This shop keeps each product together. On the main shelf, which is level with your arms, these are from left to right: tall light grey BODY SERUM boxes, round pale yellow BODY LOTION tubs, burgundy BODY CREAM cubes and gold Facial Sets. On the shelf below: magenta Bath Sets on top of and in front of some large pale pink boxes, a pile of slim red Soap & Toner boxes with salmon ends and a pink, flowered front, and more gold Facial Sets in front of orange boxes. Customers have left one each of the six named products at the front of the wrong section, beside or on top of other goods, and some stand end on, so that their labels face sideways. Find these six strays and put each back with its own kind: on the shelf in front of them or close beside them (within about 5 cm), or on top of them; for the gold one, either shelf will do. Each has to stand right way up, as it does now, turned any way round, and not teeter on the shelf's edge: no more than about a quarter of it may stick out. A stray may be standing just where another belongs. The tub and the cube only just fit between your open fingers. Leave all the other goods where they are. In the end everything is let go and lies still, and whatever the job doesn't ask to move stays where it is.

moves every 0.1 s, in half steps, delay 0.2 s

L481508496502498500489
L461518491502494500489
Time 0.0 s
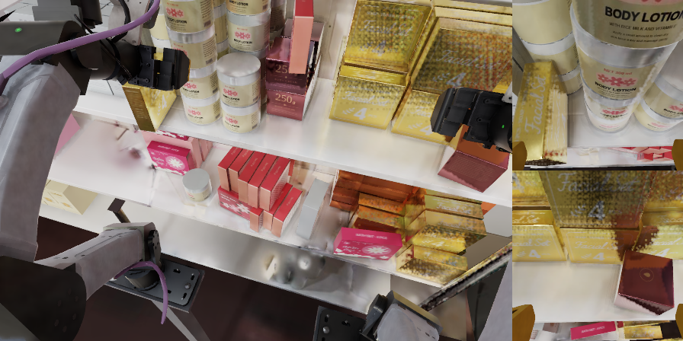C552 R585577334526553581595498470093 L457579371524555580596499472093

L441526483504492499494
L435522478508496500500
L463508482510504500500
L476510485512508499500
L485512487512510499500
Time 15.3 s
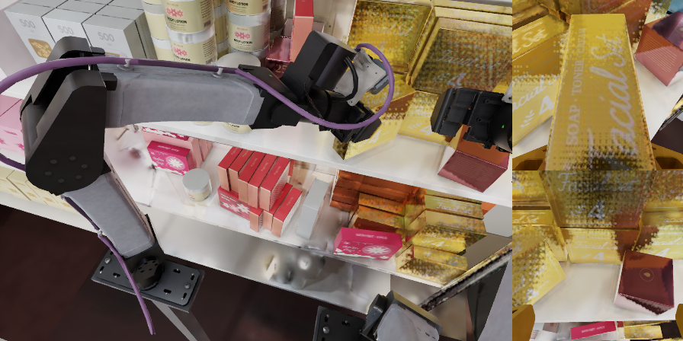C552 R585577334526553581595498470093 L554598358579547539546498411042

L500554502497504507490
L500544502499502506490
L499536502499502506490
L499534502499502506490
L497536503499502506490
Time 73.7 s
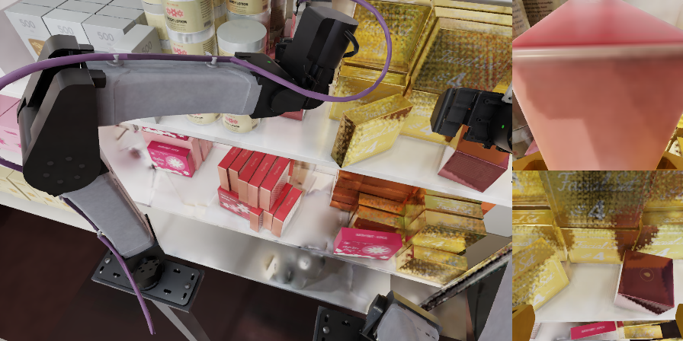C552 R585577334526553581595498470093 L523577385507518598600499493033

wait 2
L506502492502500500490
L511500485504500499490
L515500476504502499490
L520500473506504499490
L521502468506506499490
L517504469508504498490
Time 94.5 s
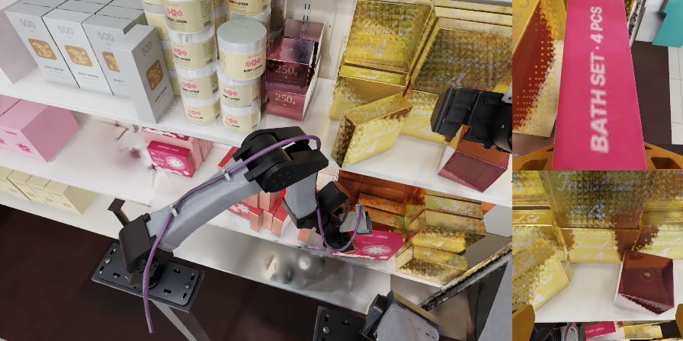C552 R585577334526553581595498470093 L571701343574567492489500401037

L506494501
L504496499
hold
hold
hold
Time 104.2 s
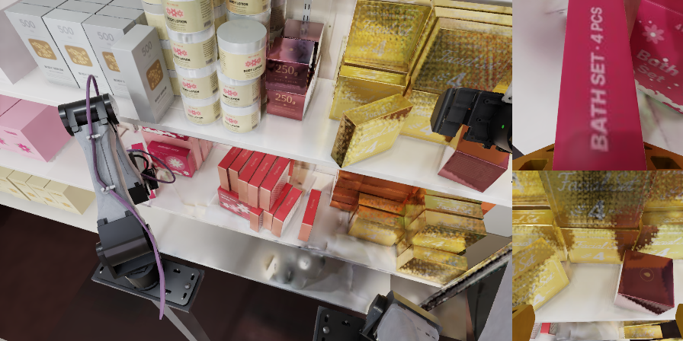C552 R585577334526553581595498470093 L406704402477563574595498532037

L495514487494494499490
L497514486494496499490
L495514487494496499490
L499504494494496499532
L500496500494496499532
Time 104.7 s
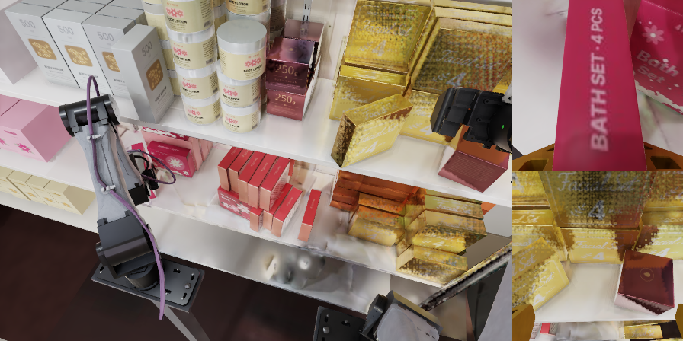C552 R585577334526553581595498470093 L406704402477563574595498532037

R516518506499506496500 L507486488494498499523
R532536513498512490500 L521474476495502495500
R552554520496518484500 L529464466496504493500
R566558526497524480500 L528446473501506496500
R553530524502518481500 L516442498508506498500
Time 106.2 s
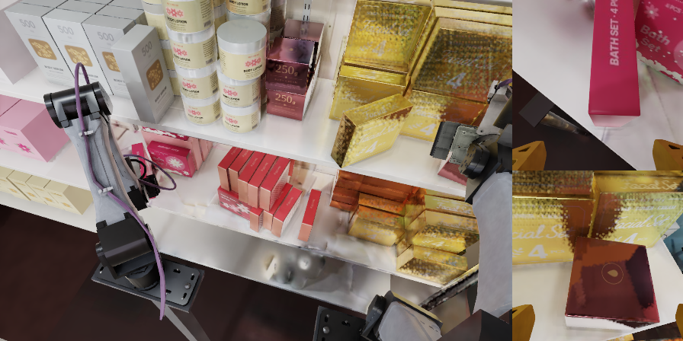C552 R601599340552551569585481451093 L409694385472568568593501537068

R513504511503504493500 L519454504507510496500
R511506510503504495500 L519456504507510496500
R511508510501504496500 L519458504507510496500
R509506510 L519460504505510497500
R508506508 L520462506505510497500
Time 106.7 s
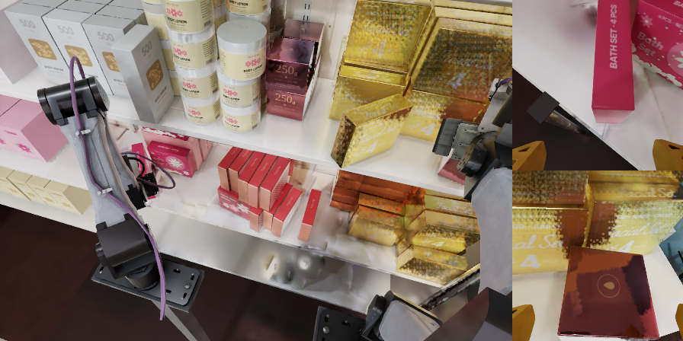C552 R603599342553549569584480449093 L409689383471567568593501538068

R505502505 L518468508505510497500
R505500503 L520474508505510497500
R505500503 L520478508503510497500
R505502503 L520480508503510497500
R504502501 L520478508503510497500
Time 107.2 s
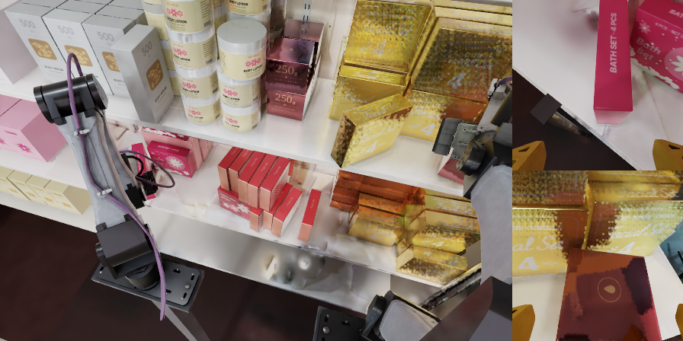C552 R604600343554549569584480449093 L409687383471566569593501538068

L521478509505512495500
L516482508503510497500
L516490506503508495500
L515502501499506496500
L511506495497504497500
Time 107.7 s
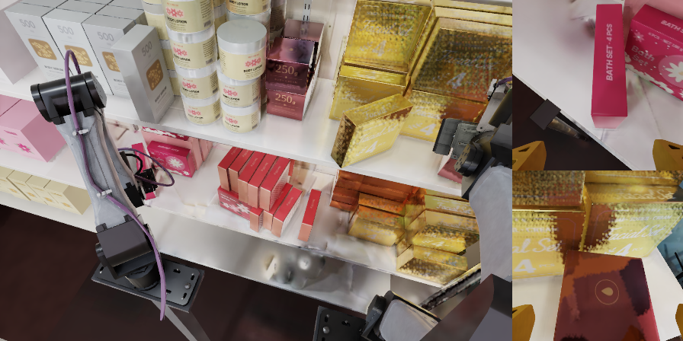C552 R605600344555548568583479448093 L410684384472564572593501536068

L505504497
L503504497
hold
hold
hold
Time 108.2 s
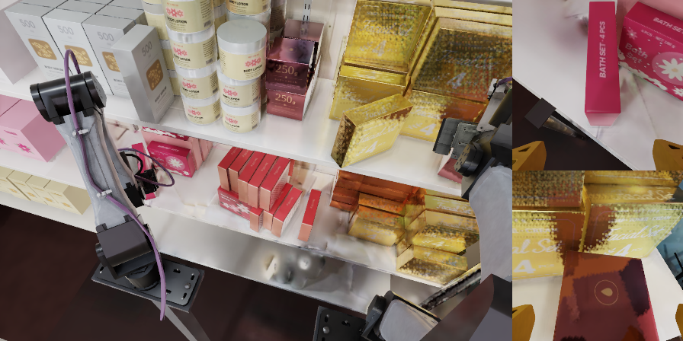C552 R605600344555548568583479448093 L411685384474565571594499534068

hold
R508508517
R517514529502498500500
R520514532
R517506529
R514500523507498496500
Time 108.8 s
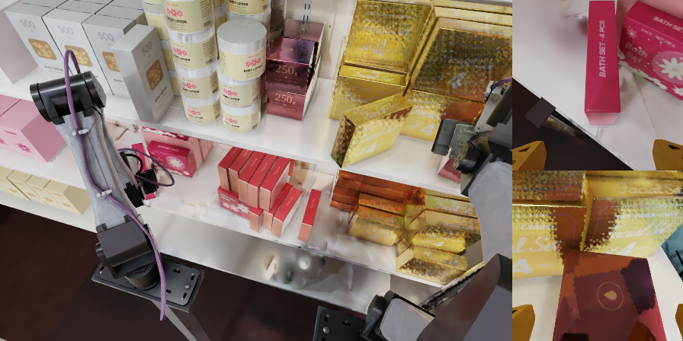C552 R606604346554550567583479449093 L411685384475565571594499534068

R513502520505498497500
R510504516
R509506512
R509506510
R508508508
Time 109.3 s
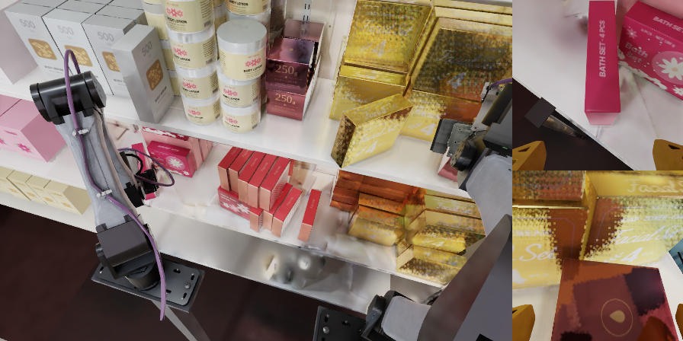C552 R608606350555549568583479448093 L411685384475565571594499534068

R508510508
R506504507
R503498505
R503498503
hold
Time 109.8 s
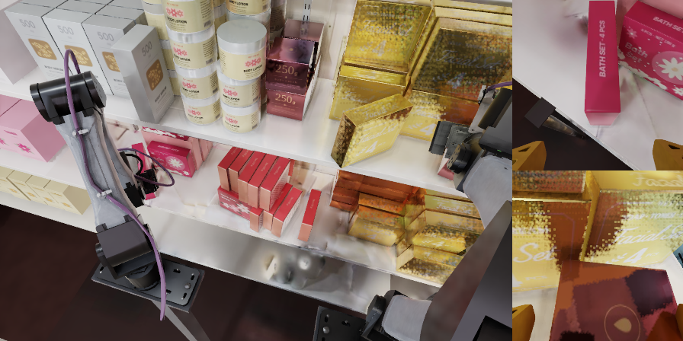C552 R609608351555548568583479448093 L411685384475565571594499534068

hold
R513496495502498500500
R524494488504498501500
R525496486
R522500487505498505500
R510502491504498507500
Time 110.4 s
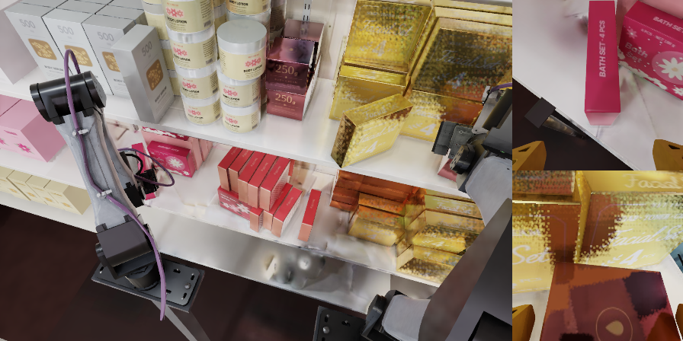C552 R612608349555547568582479447093 L411685384475565571594499534068

R510504489504500509500
R506508490503500514500
R505514488504502516500
R503518487503504520500
R501524485501504522500
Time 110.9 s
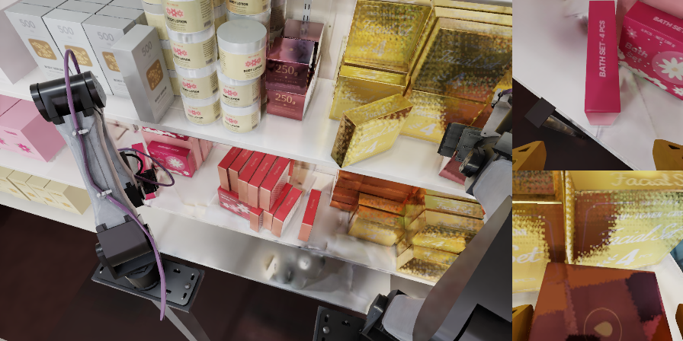C552 R612608349551547572585484450093 L411685384475565571594499534068

R501522485498506519500
R498526484499504521500
R496530484497504523500
R492534485496504526500
R489536486493504524500
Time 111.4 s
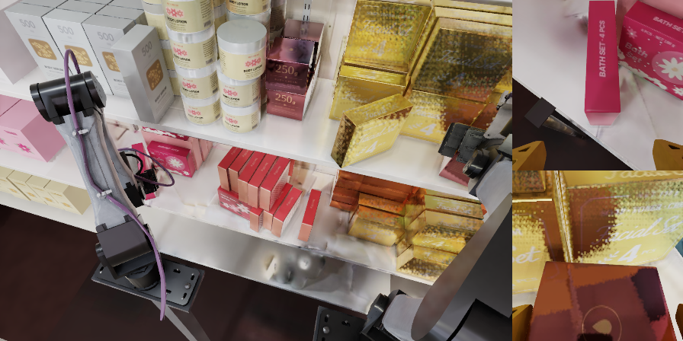C552 R612609349549548573585491449093 L411685384475565571594499534068

R487534487493504522500
R489524490496502517500
R490520492497502515500
R492518492497500513500
R492518492496500511500
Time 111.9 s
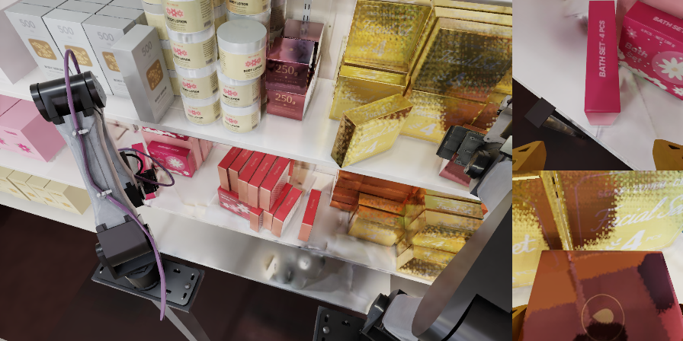C552 R612611348547552571585496447093 L411685384475565571594499534068

R492518492496500511500
R494518491495500512500
R494514491496500509500
R496510493497502507500
R499504496
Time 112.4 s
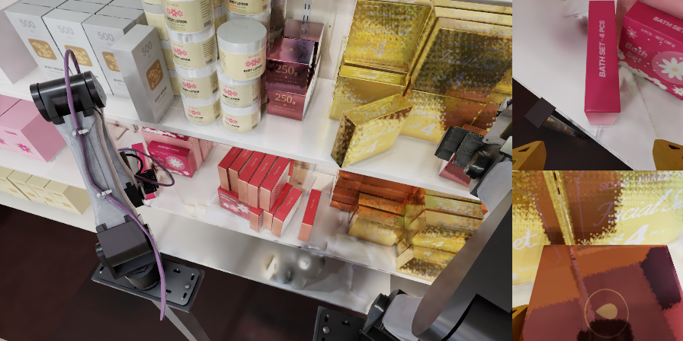C552 R611613348545555571585499447093 L411685384475565571594499534068

hold
hold
hold
hold
hold
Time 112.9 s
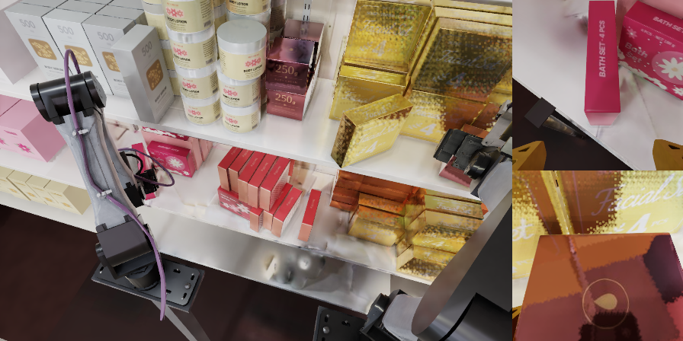C552 R610614347544556570585500447093 L411685384475565571594499534068

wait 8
R500496502
R500496502
hold
R500496502500500498476
R502496501500500498476
R500496502500500500483
R500496502500500500483
R500496502500500500483
R500470502
R500444502
R500446502
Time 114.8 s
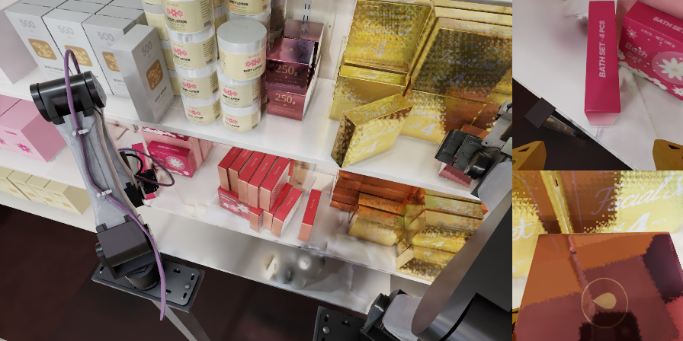C552 R610614347544556570585500447088 L411685384475565571594499534068

R503448503505500497490
R506452507508500492490
R506452509510500491490
R506450509510500491490
R506450509510500491490
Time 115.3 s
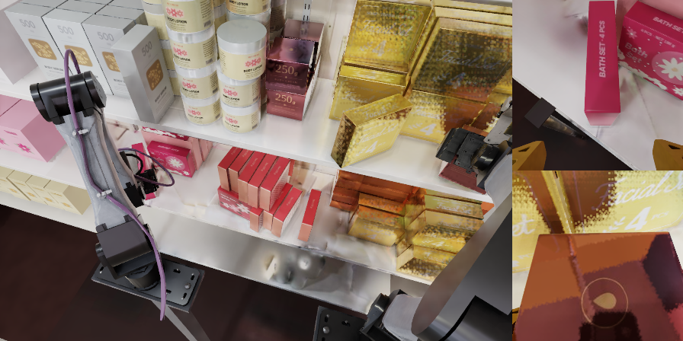C552 R609613346542561567585501447088 L411685384475565571594499534068

R507452511512500491490
R509456510512500489490
R507464511510498491490
R506476509509498494490
R506484509507500494490
